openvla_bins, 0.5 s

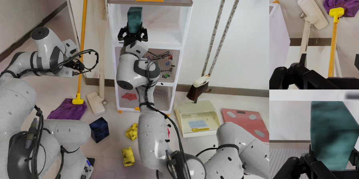R 1 -317 881, 11 -88 45, -99 -7 11, 60. L -336 -102 998, 5 32 95, -99 -8 8, 89. Camera 1002, 1 -75 -66

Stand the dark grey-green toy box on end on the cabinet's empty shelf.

131 127 145 127 127 128 57 128 128 128 128 128 128 255
